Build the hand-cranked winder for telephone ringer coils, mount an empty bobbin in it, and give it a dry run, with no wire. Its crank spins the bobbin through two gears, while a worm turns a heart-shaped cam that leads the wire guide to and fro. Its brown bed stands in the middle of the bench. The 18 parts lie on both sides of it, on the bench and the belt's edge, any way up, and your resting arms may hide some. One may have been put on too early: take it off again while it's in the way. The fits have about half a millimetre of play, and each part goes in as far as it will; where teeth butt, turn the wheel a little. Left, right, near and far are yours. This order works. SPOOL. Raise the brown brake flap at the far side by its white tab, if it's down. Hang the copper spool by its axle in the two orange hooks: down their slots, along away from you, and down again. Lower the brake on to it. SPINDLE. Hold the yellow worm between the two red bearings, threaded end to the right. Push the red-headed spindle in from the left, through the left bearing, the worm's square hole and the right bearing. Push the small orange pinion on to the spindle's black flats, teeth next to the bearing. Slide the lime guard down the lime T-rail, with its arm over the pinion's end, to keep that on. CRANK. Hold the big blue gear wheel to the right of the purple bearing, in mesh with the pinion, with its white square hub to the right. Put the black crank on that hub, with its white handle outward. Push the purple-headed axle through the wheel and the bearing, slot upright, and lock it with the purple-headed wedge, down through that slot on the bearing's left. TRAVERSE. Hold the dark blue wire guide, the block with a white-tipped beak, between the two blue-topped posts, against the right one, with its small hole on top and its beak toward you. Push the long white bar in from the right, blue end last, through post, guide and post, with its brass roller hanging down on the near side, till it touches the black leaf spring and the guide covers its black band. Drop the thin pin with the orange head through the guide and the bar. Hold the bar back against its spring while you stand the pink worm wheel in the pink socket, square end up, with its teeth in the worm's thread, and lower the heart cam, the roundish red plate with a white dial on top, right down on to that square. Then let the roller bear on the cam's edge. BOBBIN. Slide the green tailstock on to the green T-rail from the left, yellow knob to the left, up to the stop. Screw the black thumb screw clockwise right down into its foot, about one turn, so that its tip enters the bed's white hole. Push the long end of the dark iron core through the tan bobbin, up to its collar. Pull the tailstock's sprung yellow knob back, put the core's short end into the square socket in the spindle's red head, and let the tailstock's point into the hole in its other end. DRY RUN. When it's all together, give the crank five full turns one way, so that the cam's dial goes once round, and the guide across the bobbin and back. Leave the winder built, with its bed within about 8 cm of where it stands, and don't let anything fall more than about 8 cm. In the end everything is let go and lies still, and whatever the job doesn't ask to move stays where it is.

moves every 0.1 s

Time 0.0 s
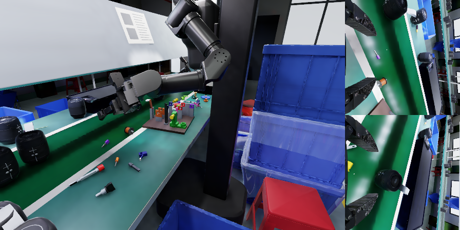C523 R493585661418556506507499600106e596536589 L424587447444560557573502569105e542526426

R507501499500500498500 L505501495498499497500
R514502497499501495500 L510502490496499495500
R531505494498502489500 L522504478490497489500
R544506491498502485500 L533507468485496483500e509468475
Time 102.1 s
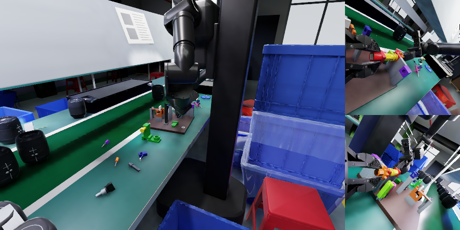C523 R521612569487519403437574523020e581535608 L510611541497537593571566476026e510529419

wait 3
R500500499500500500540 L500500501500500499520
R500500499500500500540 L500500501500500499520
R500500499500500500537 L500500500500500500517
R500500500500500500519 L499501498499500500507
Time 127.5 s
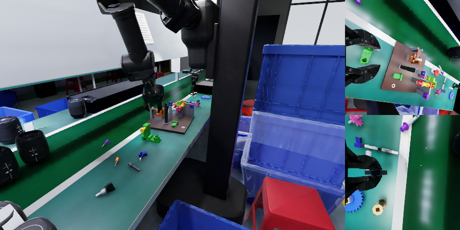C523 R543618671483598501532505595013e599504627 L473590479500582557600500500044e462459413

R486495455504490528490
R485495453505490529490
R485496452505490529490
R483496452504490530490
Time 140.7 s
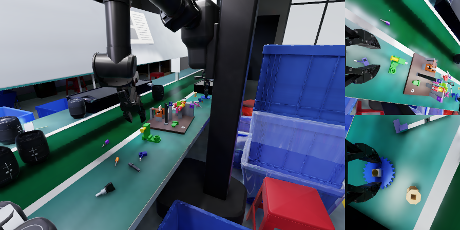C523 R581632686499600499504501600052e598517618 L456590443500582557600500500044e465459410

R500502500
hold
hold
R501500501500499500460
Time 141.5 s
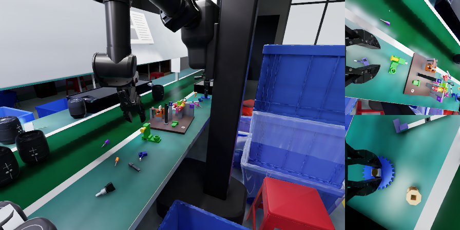C523 R581632686499600499504501600032e597518619 L456590443500582557600500500044e465459410

R500500500500500500469
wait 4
R500500500500500500522
R500500500500500500522
R500500500500500500519
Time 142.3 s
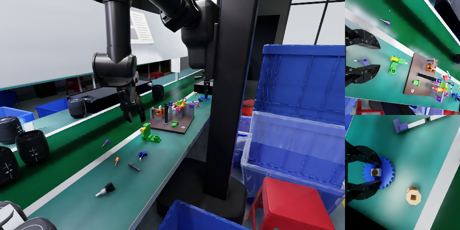C523 R581632686499600499504501600047e597518619 L456590443500582557600500500044e465459410

R500500500500500500508
hold
hold
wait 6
R500493500
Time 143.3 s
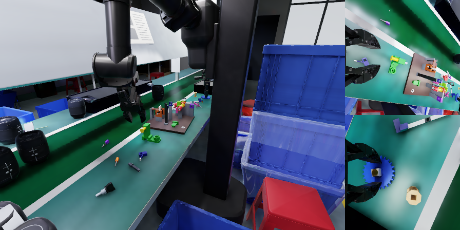C523 R581632686499600499504501600052e598517618 L456590443500582557600500500044e465459410

R500487500
R505477500
R509470500
R518470500
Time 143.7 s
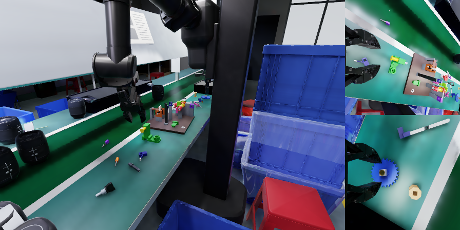C523 R584622686499600499503501600052e604512617 L456590443500582557600500500044e465459410

R522474499
R519483499
R512489498
R505495498
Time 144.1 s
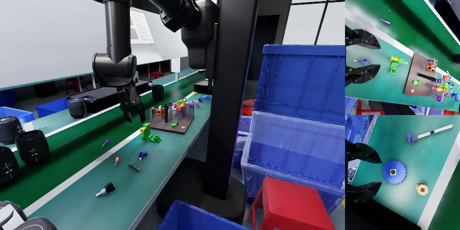C523 R590616686500600500503500600052e609508615 L456590443500582557600500500044e465459410

R502499499
hold
hold
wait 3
R494505499500499500500
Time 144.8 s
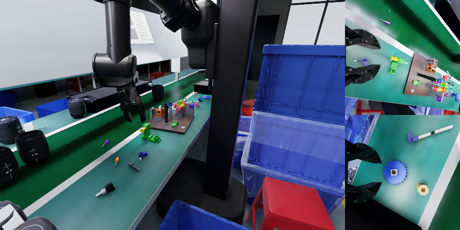C523 R590616686499600499503501600052e608508615 L456590443500582557600500500044e465459410

R490509499500497500500
R482519501500495500500
R475527503501493500500
R480529501500495500500
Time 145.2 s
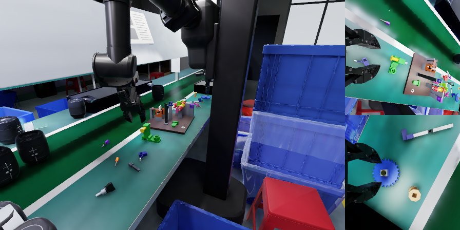C523 R583624685499600499496501600052e604512617 L456590443500582557600500500044e465459410

R490527500500497500500
R498520502
R499513501
R500506501
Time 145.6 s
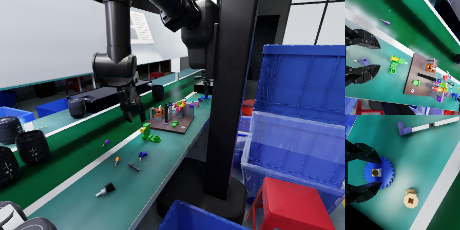C523 R581632685499600499495501600052e598516619 L456590443500582557600500500044e465459410

R500502500
hold
hold
R501500501500500500460
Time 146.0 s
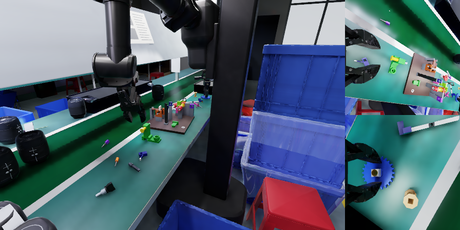C523 R581632685499600499495501600047e598516619 L456590443500582557600500500044e465459410

R501500501500500500460
R501500500500500500460
R500500500500500500469
R500500500500500500469
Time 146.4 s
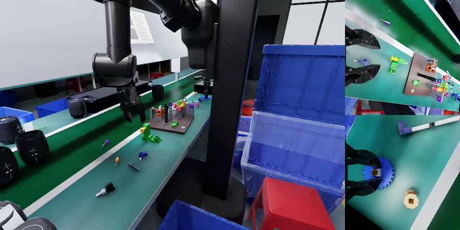C523 R581632685499600499495501600032e598516619 L456590443500582557600500500044e465459410

R500500500500500500469
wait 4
R500500500500500500522
R500500500500500500522
R500500500500500500519
R500500500500500500508
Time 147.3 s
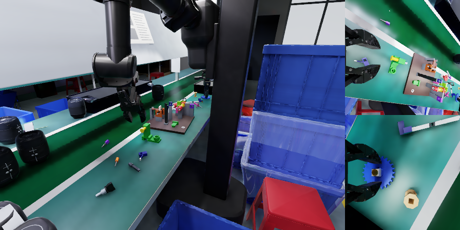C523 R581632685499600499495501600051e598516619 L456590443500582557600500500044e465459410

hold
hold
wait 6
R500494500
R500487500
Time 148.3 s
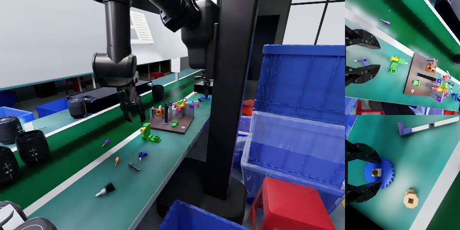C523 R581631685499600499495501600052e599515619 L456590443500582557600500500044e465459410

R505477501
R510470502
R518470502
R523473501
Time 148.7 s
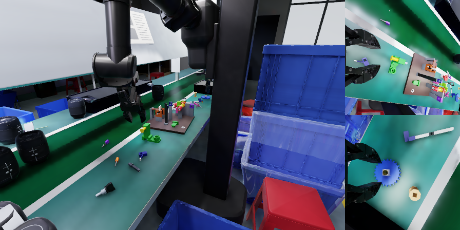C523 R586620686499600499495500600052e606509617 L456590443500582557600500500044e465459410

R519482501
R512489500
R505495499
R501498499
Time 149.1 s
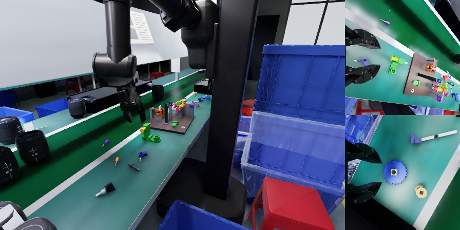C523 R590616686499600500495500600052e609506616 L456590443500582557600500500044e465459410

R499500499
hold
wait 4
R494495503502496502500e503498498
R476482509506486505500e509493494
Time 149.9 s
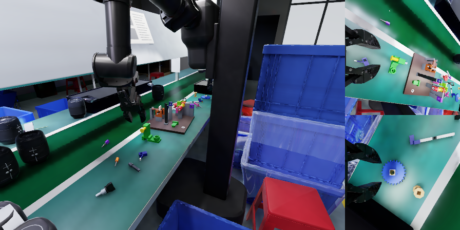C523 R587614687497600501489498599052e610505615 L456590443500582557600500500044e465459410

R459465513511475508500e515487489
R449452510514469510500e519482487
R455451503513470508500e518481487
R472465499509480504500e512487491
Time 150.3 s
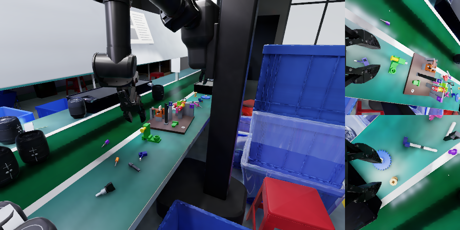C523 R569597689482597514453479586052e616500611 L456590443500582557600500500044e465459410

R489484499504492502500e505494496
R498497500
R501500500
hold
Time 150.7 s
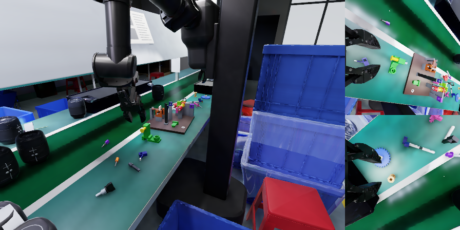C523 R568595689480597515450477583052e618499610 L456590443500582557600500500044e465459410

hold
R499500502501499499500e499500501
R500501506504495498500e499500502
R500503511507490496500e498501503
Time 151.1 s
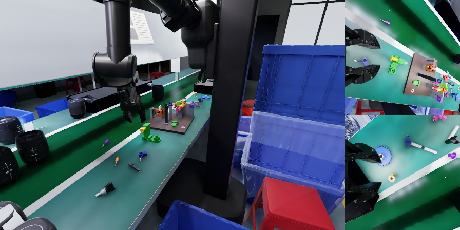C523 R568595691481597518445475580052e617499610 L456590443500582557600500500044e465459410

R501505514509486494500e496502504
R500506515510483493500e495503505
R501509513510480492500e495503505
R501512509510477491500e495503506
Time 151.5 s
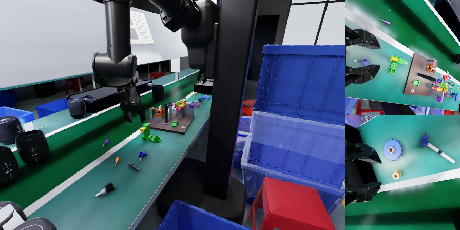C523 R568598697486595528423471557052e615500612 L456590443500582557600500500044e465459410

R503515504508475490500e494503506
R506518499505475489500e494503507
R510519496503476489500e493503507
R513520492501477488500e494503507
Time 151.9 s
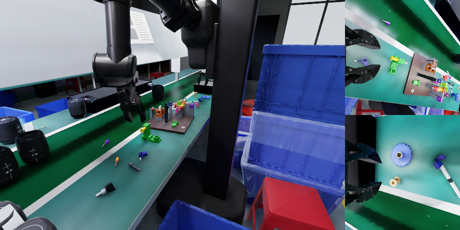C523 R572605696490595531404482523052e613501615 L456590443500582557600500500044e465459410

R517520489499479488500e494502506
R518517488497482490500e495502506
R518514489497486491500e496502504
R515510492498490493500e497501503
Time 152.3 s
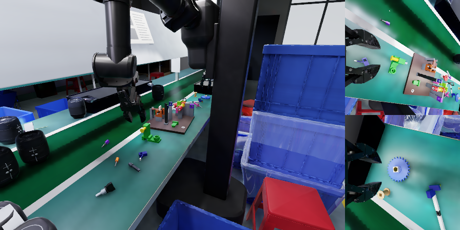C523 R580612691497596526400497499052e612502616 L456590443500582557600500500044e465459410

R508506495498494496500e498501503
R503502499e498500502
hold
hold
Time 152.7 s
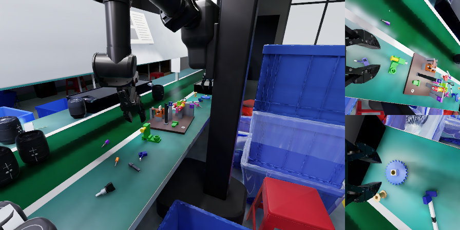C523 R581613690498597525400499496052e611502617 L456590443500582557600500500044e465459410

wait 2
R500506497
R501512494
R501524488
R502533484
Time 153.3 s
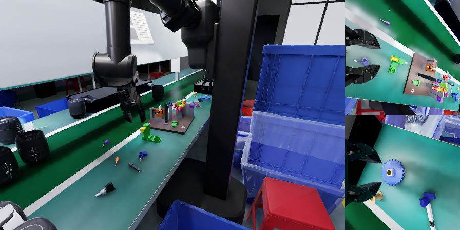C523 R581620688498597525400500495052e610504616 L456590443500582557600500500044e465459410

R501534489
R500530498498500500500
R499520503
R499512504
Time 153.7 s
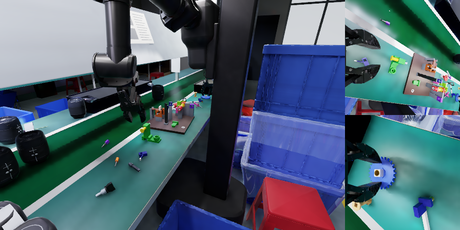C523 R582630686498597523400500495052e606510617 L456590443500582557600500500044e465459410

R499506502
R499502502
hold
hold
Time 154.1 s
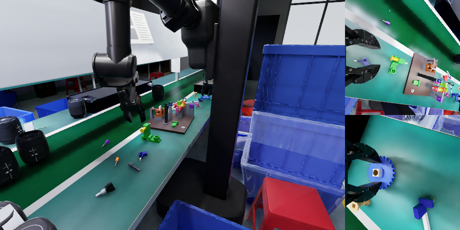C523 R581631686498597523400500495052e604510618 L456590443500582557600500500044e465459410

R500499501501500500460
R500499501501500500460
R501500500500501500460
R501501498500501500474
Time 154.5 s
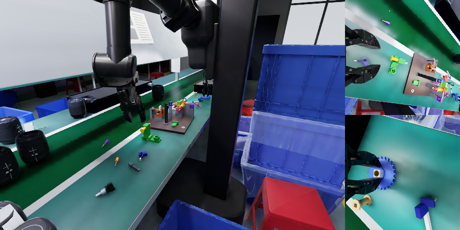C523 R581631687498597524400499495027e605510618 L456590443500582557600500500044e465459410

R501501498500500500474
R501501498500500500474
hold
hold
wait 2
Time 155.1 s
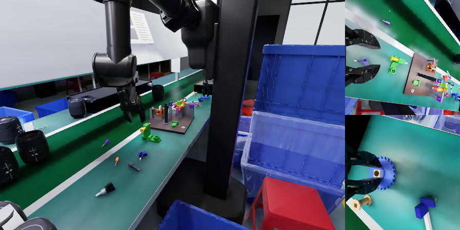C523 R581631687498597525400499495027e605510617 L456590443500582557600500500044e465459410

R501494499
R501488498
R497473497499501500490
R494462494498502500490
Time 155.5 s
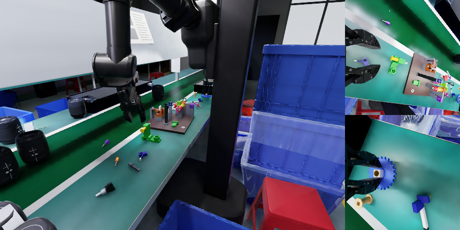C523 R582624684500598522400500497027e609507616 L456590443500582557600500500044e465459410

R484461481494506501490
R477464467489511501490
R469468459486513501490
R467470457485514501490
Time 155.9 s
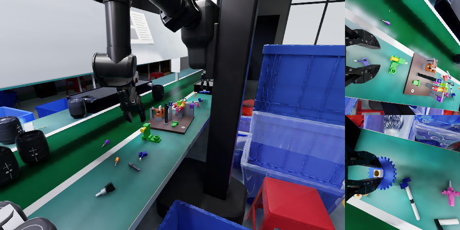C523 R573611668503600503401502514027e613506611 L456590443500582557600500500044e465459410

R465475454485514501490
R464479453485515501490
R462483450483515501490
R462485449483515501490
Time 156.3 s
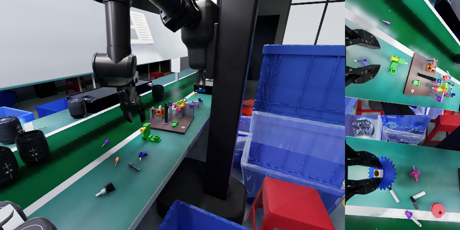C523 R560603646501597478407509535027e614510606 L456590443500582557600500500044e465459410

R462487448483516501490
R462488447483516501490
R462489447483516501490e500505495
R462488447482516501490e501501498
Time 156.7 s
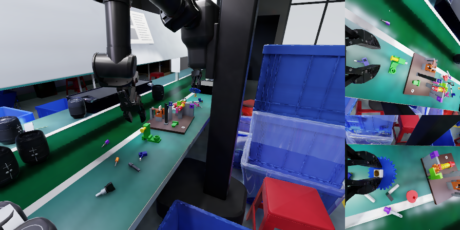C523 R546598624492588454418521554027e613515601 L456590443500582557600500500044e465459410

R467489446482515500490
R466489446482515500490
R463489445482516501490e498508491
R462489446483516501490e498507491
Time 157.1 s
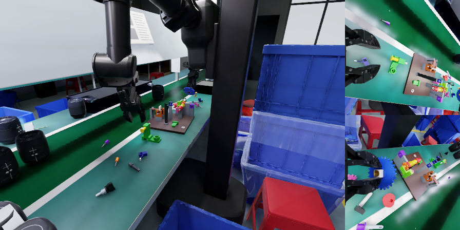C523 R532594601479573435433537564027e612519596 L456590443500582557600500500044e465459410

R467491446483515500490
R465490445482516501490
R466492449483515501490
R468494454484514501490e492516474
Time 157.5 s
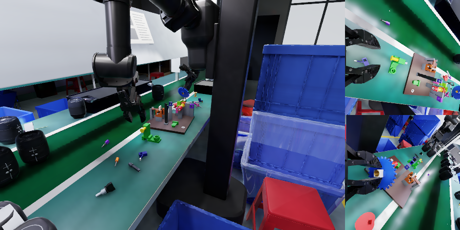C523 R519592579463556426448554566027e610525586 L456590443500582557600500500044e465459410

R474495463487511500490e493511479
R480496471490508500490
R485497481494506501490
R491498488496504501490
